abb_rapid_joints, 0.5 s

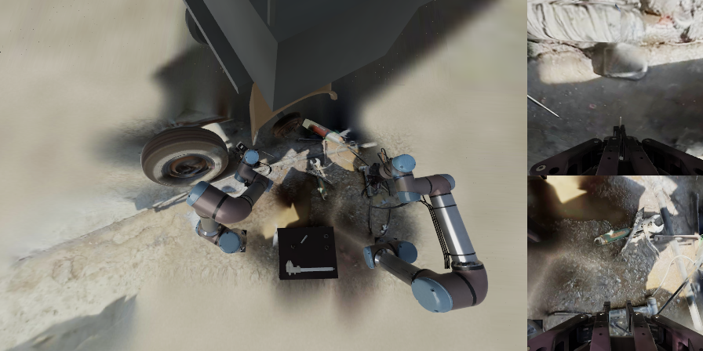R joints 103 -101 103 -92 -89 105, 372 -255 301, 0 1 -100, 100 -3 0, 24. L joints 63 -70 125 -162 -72 -45, 578 427 30, 39 15 -91, -36 93 0, 2. Camera 90 299 1480, 22 1 -97, 5 -100 0
T_ROB_R: MoveAbsJ [102.6,-100.9,103.2,-92.4,-89.3,105.0], vmax, fine, tool0;
T_ROB_R: g_MoveTo 24.0;
T_ROB_L: MoveAbsJ [63.5,-70.1,125.1,-161.7,-72.3,-44.7], vmax, fine, tool0;
T_ROB_L: g_MoveTo 2.2;

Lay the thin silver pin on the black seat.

T_ROB_R: g_MoveTo 24.1;
T_ROB_L: MoveAbsJ [61.0,-72.2,125.5,-159.3,-71.3,-47.5], vmax, fine, tool0;
T_ROB_L: g_MoveTo 0.1;
